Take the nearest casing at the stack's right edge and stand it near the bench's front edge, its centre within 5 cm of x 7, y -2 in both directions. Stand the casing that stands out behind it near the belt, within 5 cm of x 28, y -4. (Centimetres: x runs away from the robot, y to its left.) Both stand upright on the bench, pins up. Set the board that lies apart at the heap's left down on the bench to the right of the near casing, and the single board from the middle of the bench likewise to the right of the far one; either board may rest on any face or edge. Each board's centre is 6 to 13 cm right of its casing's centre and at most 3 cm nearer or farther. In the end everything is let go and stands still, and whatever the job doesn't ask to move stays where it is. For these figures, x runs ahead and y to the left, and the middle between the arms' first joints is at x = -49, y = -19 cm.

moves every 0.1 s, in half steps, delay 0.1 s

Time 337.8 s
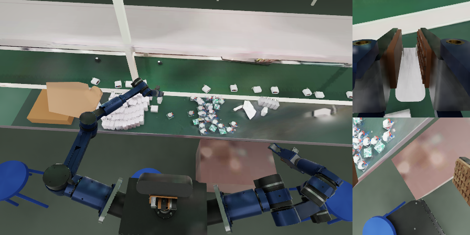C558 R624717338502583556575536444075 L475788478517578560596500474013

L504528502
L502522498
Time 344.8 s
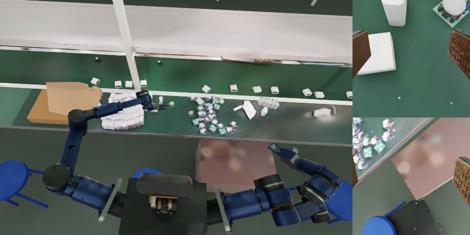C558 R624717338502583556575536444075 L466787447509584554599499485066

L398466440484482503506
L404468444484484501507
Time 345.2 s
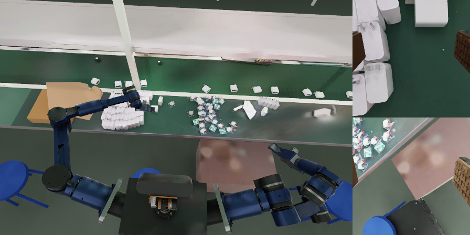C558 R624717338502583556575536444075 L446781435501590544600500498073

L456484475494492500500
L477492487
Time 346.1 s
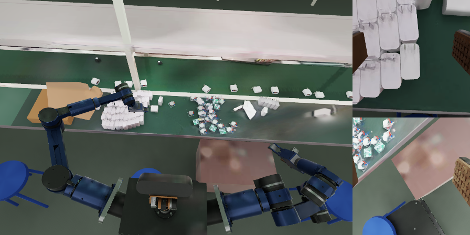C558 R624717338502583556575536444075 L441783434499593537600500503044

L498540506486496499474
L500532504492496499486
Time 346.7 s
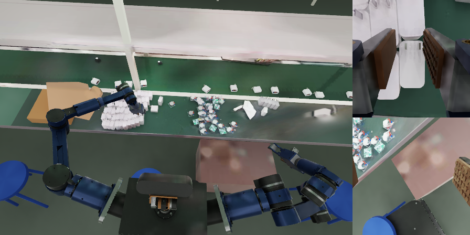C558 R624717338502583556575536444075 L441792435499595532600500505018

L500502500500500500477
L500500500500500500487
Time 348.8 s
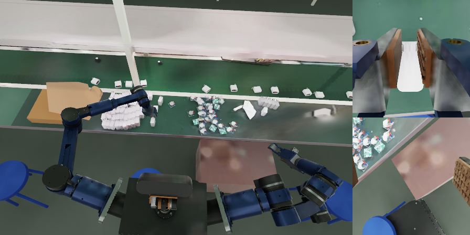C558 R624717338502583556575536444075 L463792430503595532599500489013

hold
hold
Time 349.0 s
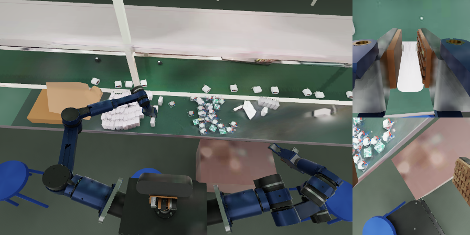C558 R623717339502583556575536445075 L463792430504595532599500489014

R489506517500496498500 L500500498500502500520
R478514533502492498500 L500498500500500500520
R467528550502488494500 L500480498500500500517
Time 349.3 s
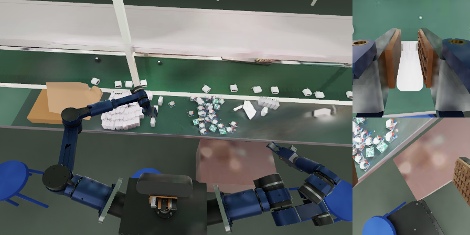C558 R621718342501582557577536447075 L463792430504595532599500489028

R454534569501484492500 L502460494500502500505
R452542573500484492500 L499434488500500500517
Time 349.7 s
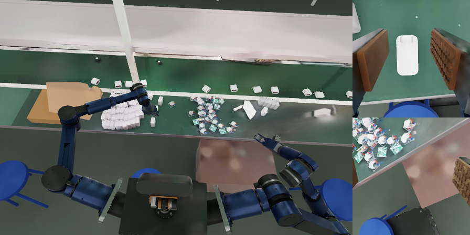C558 R607726362496579561586533462075 L463777426503595531599500488049

R439556584499478488500 L497408480502500500522
R437562584499476488500 L499430484502500500522
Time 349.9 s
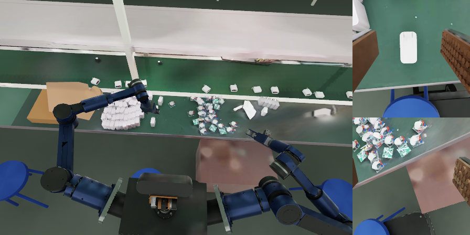C558 R600731372494579562591530471075 L463768424503595532599501488066

R433562584499476488500 L499452490500500500512
R431564584499476488500 L500476496500500500507
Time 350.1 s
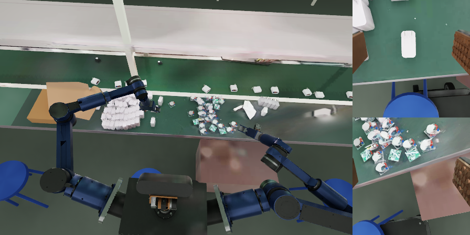C558 R594735380492578562593528477075 L463764423503595532599501488073

R425564583501472488500 L500494498
R423568581501472488500
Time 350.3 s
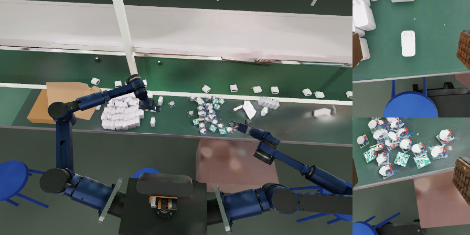C558 R585742392489578562597523489075 L463763423503595532599501488074

R425568581501474490500
R421568581501476490500
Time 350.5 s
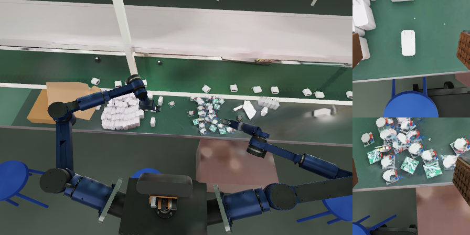C558 R577749402486577562598519498075 L463763423503595532599501488074

R421568579501476490500
R419570577503474490500
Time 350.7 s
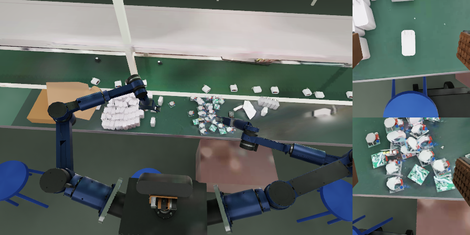C558 R570754409484577561598517505075 L463763423503595532599501488074

R421570577503474490500
R418572573501474490500
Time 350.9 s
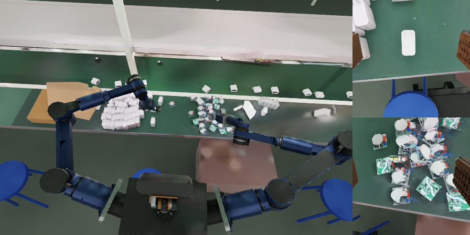C558 R560763420480577561598511518075 L463763423503595532599501488074

R418572573503476492500
R416572571503476492500
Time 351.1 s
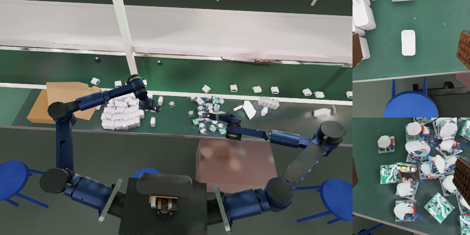C558 R554768427478576561597509524075 L463763423503595532599501488074

R418574567503474490500
R426568561503478492500
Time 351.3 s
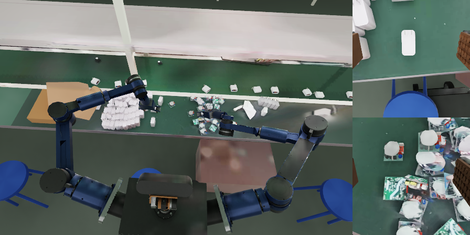C558 R545776435475576559594504534075 L463763423503595532599501488074

R433562552502482494500
R450546537502486496500
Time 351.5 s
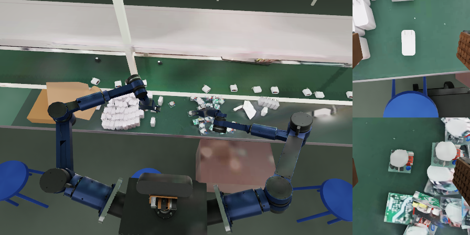C558 R537784442472576558591501542075 L463763423503595532599501488074

R465532522502490496500
R483516509
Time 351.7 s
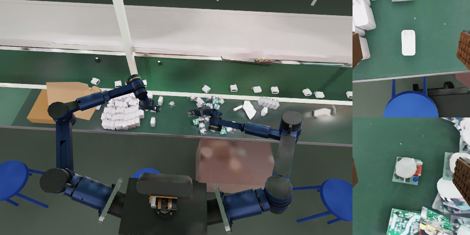C558 R534786444472576558590499545075 L463763423503595532599501488074

R494504500
hold
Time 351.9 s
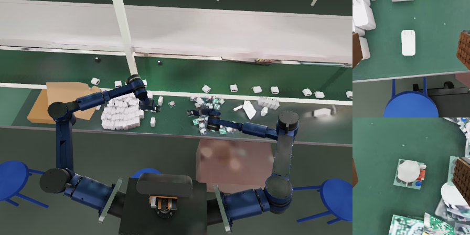C558 R534787444472576558589499545075 L463763423503595532599501488074

hold
R498518504500508500493
R499534510500514500493
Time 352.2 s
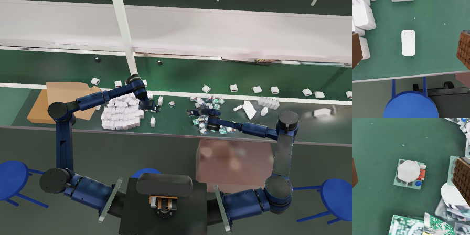C558 R534788445473576559591500542074 L463763423503595532599501488074

R497544510498516500487
R497550510498518500491
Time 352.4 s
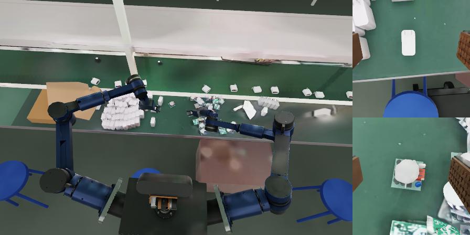C558 R534794447478577560594500535064 L463763423503595532599501488074

R494544506500514500491
R494534506500510500495
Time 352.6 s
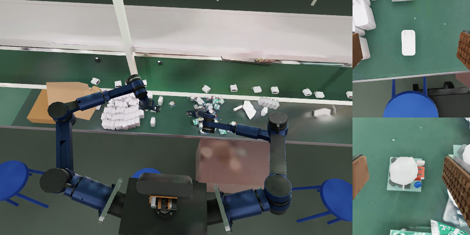C558 R533797447480577561595500531060 L463763423503595532599501488074

R494528506
R494524504
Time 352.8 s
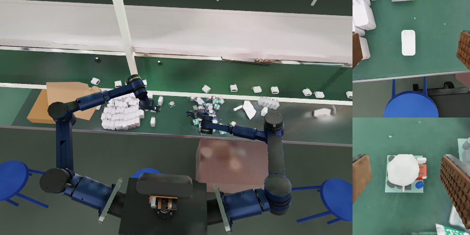C558 R533800448482577561596500529057 L463763423503595532599501488074

R498522506
R498520506
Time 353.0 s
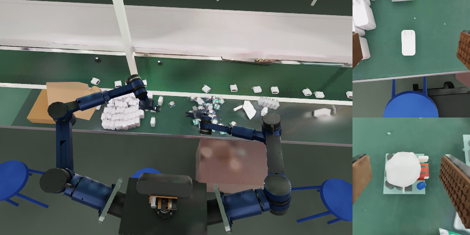C558 R533803449482577561596500529057 L463763423503595532599501488074

R498512502500500500460
R498504500500500500460
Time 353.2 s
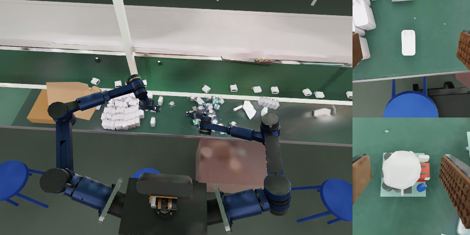C558 R533804449482577561596500529046 L463763423503595532599501488074

R500500500500500500460
R500500500500500500469
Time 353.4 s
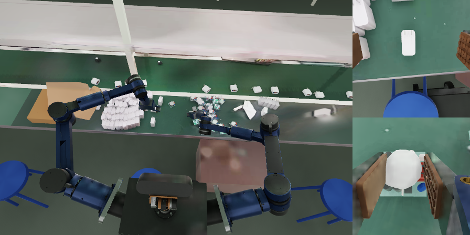C558 R533804449482577561596500529031 L463763423503595532599501488074

R500500500500500500469
R500500500500500500469
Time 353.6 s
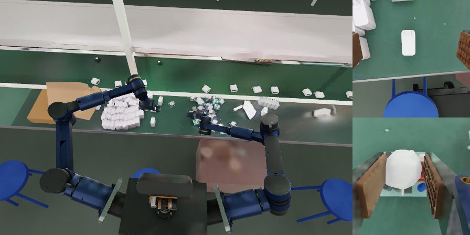C558 R533804449482577561596500529031 L463763423503595532599501488074

R496482500
R492466500
R469460490500492500490
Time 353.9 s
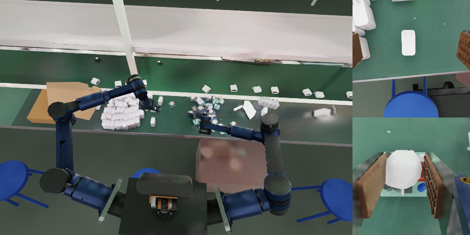C558 R531800449481577561595500530031 L463763423503595532599501488074

R447458479500486500490
R422476463502476502490
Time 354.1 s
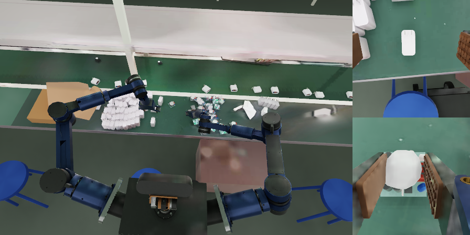C558 R524796446477577560593500536031 L463763423503595532599501488074

R401494450502468502490
R396502444500466500490
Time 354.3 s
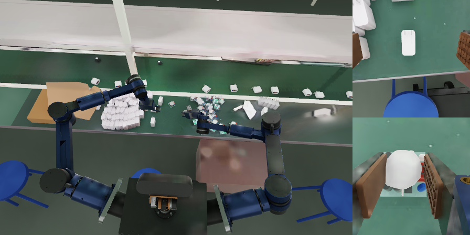C558 R516796442471576558589500545031 L463763423503595532599501488074

R394504442498466500490
R398502446498468500490
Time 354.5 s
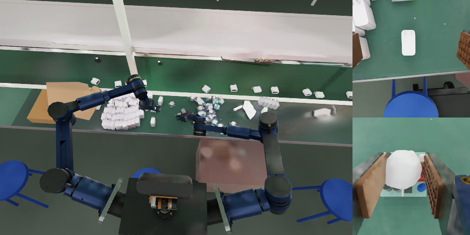C558 R504797435464577553582500557031 L463763423503595532599501488074

R398500446500468500490
R417508457500474500490
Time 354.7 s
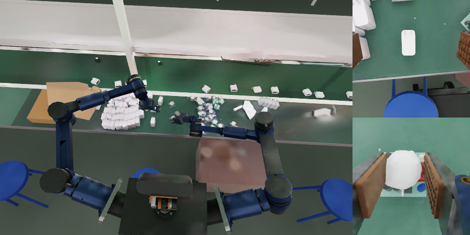C558 R493797429457577548574500567031 L463763423503595532599501488074

R438518468500482500490
R465526480500492500490
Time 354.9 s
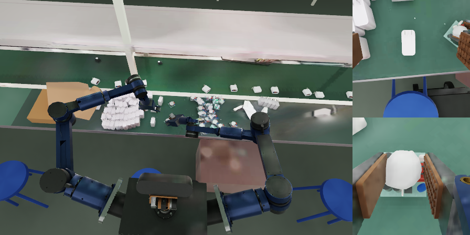C558 R485799425454577545569499572031 L463763423503595532599501488074

R485530491
R494526496
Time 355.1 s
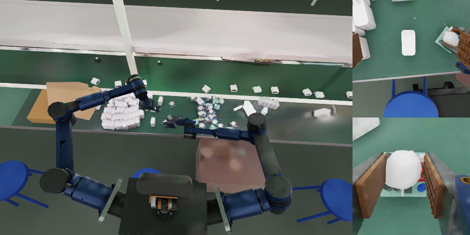C558 R485801425454577544569499573031 L463763423503595532599501488074

R498520498
R500510500
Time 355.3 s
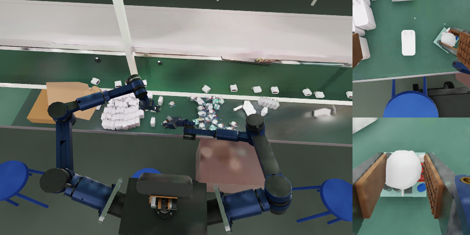C558 R484803425454577544569500573031 L463763423503595532599501488074

hold
hold
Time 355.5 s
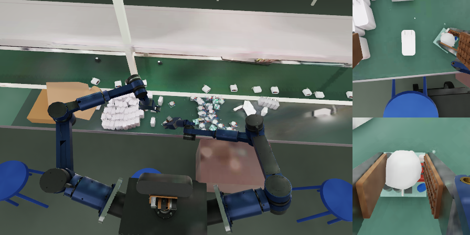C558 R484804425454577544569500573031 L463763423503595532599501488074

hold
R500500500500500500518
R500498500500500500518
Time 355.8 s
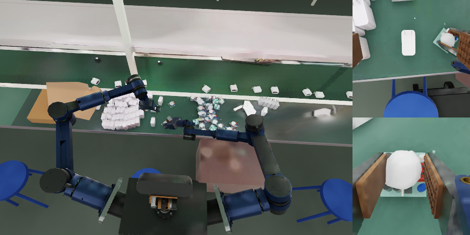C558 R484804425454577544569500573037 L463763423503595532599501488074

R504480496500500500516
R507460492500500500505
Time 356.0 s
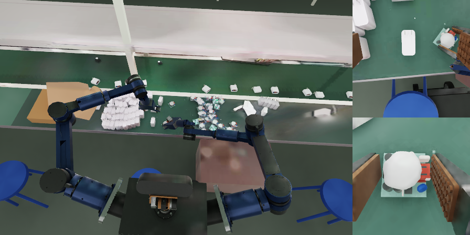C558 R485801424454577544569500573047 L463763423503595532599501488074

R517436485500500500510
R527420478500500500510
